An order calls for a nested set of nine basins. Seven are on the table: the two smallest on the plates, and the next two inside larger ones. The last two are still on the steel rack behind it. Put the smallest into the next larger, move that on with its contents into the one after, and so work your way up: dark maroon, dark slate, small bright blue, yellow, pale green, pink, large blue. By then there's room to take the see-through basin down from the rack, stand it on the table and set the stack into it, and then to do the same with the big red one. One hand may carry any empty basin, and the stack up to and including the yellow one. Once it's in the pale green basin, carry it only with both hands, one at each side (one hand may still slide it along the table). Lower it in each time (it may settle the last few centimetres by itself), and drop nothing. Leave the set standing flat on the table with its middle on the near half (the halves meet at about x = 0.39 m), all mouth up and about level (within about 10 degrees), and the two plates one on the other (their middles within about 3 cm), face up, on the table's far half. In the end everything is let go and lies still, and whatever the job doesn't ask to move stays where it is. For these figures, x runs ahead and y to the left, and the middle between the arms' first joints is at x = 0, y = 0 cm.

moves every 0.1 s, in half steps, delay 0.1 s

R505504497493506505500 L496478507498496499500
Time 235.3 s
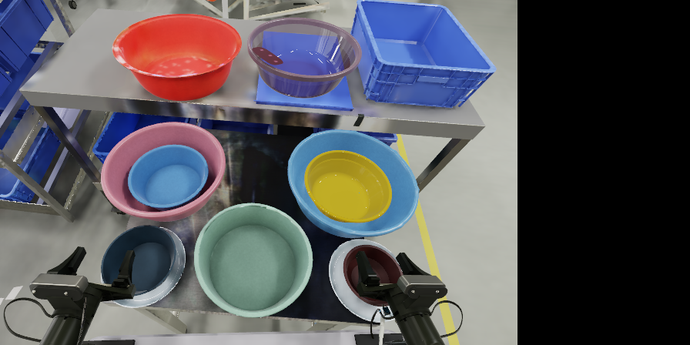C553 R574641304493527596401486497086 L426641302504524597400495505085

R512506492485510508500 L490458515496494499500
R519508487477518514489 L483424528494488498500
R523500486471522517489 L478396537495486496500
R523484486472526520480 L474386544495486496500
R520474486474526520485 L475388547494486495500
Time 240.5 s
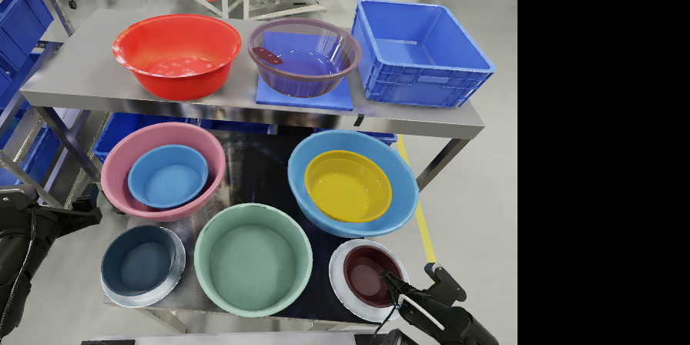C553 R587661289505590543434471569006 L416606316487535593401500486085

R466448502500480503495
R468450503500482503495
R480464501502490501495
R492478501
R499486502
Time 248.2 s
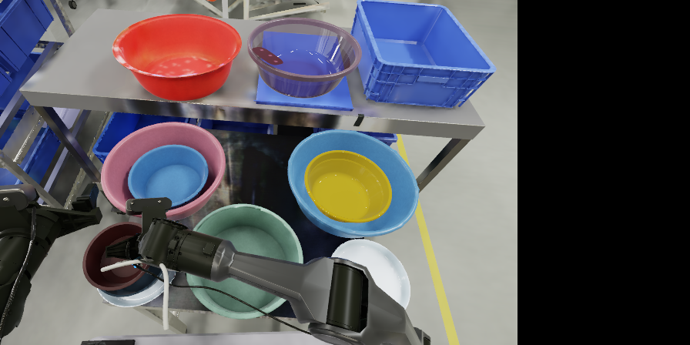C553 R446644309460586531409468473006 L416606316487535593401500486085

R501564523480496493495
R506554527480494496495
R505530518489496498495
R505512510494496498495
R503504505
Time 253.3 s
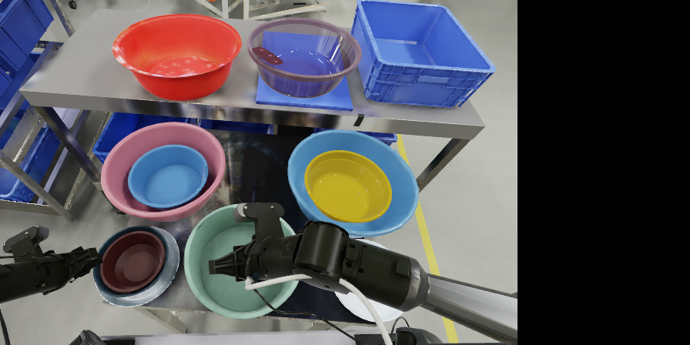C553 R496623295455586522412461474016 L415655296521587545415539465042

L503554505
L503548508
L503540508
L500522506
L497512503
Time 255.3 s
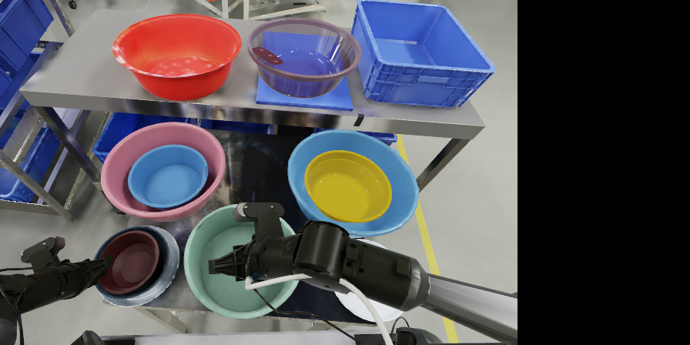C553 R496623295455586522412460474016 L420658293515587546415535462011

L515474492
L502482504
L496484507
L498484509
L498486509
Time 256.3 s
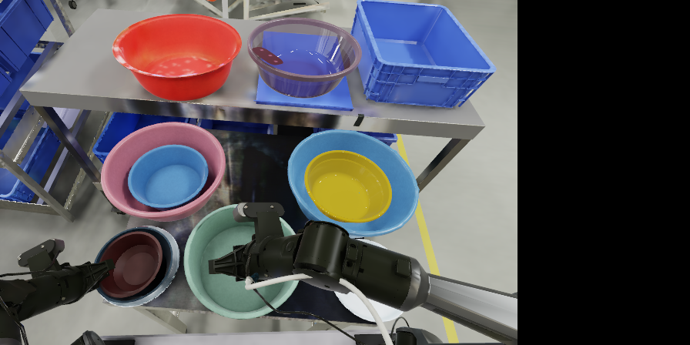C553 R496623295455586522412460474016 L421656292515587547414535462011

hold
hold
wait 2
L511478496
L521458492
L531438490502498501490
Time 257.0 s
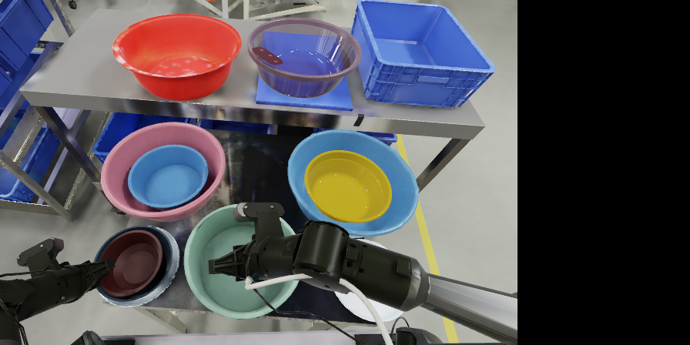C553 R496623295455586522412460474016 L423651292514586549414535463011

L536430489502496504490
L531434495502496504490
L521440500502492504490
L513448506502492507490
L508450512503492508490
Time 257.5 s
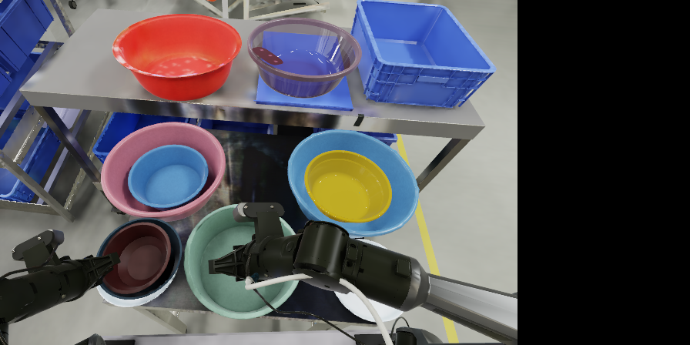C553 R496623295455586522412460474016 L430639291514586549413534464011

L504448522508490509490
L502442531511490509490
L497430558512488508490
L493418584512488505490
L485434614507490498490
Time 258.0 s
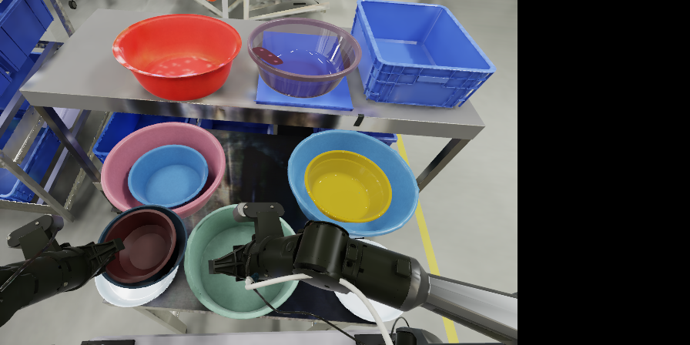C553 R496623295455586522412460474016 L433627296511586551415534460011

L477454632504492493490
L472484643501494490490
L473498649505496491490
L478512646507496498490
L482520641510494504490
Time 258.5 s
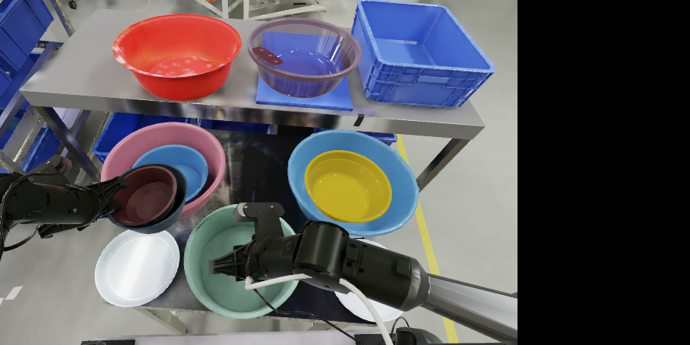C553 R496623295455586522412460474016 L431628324518588544421539453011

L485514617513494509490
L489508597515494510490
L488494562515494510490
L488482538515496510490
L489474522516498509490
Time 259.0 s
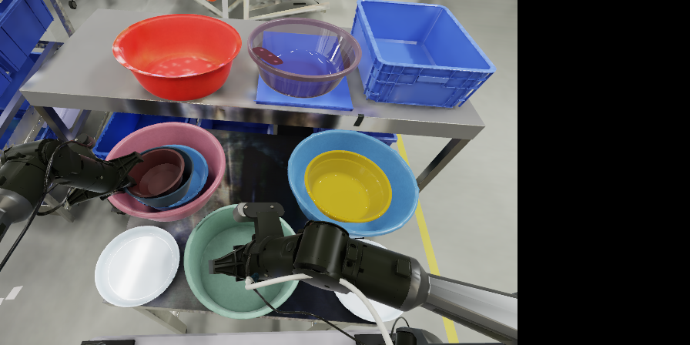C553 R496623295455586522412460474016 L431633337516589543422538450011

L488470516516500509490
L488470516516500509490
L488470516516500509490
L491474513515500508490
L493478508512500505490
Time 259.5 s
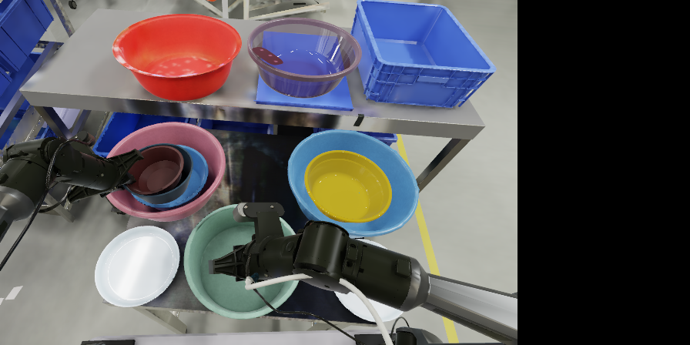C553 R496623295455586522412460474016 L430632338513588546421537452011

L497484503507500504490
L499492502
hold
hold
hold
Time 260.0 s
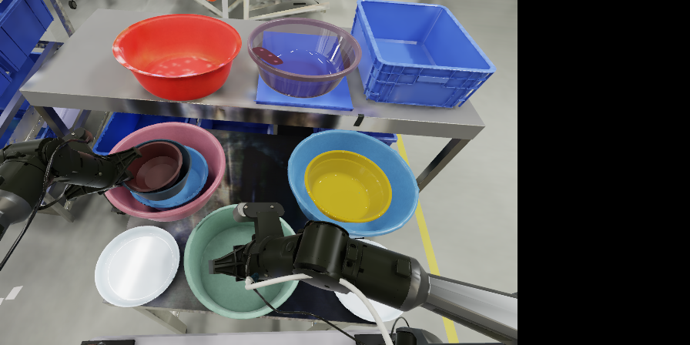C553 R496623295455586523412460474016 L429630339512587549420537453011

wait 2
L501508520500498506490
L501516541502498513490
L500542567500496516490
L497566582498494517490
L494580580497494513490
L489582570496496510490
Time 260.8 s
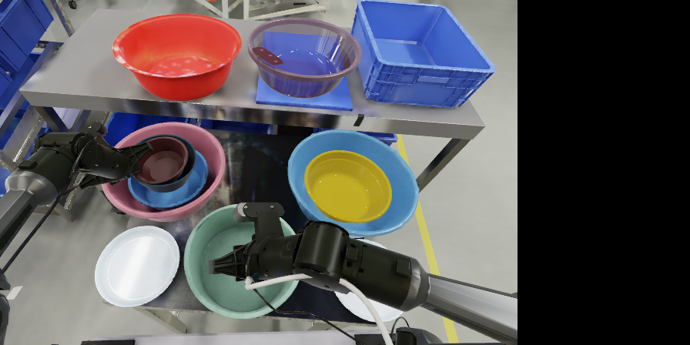C553 R496623295455586523412460474016 L430640352502587549418530450011

L488574550496500505490
L488566538
L489554522
L489544512499502502490
L492530501
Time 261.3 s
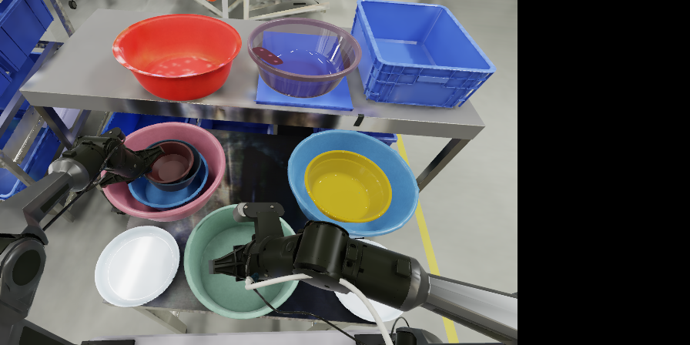C553 R496623295455586523412460474016 L429651359502588548418529451011

L494520495
L494510492
L494508492
L494508492
L494508492
L495506493
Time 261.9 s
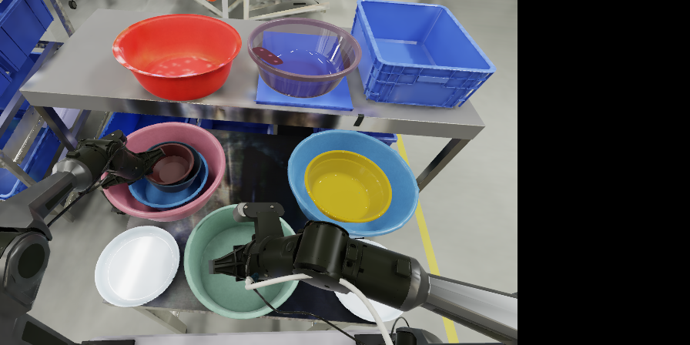C553 R496623295455586523412460474016 L429653359502588547417528451011

L497502495
hold
hold
hold
hold
R514506520507498492500 L500498500502500501515
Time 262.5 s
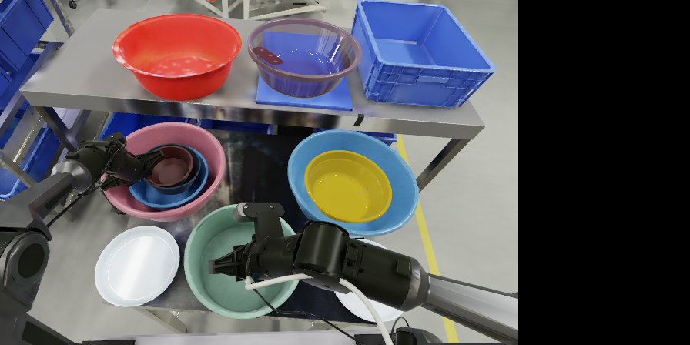C553 R496623295455586523412461474016 L428654359502588547417527451013

R527512542512498484500 L500498500502498501515
R545518569518496473504 L495480496500498500511
R558522588522496466500 L491462492
R566524598525496463508 L489444491
R567524602526496462506 L491430492
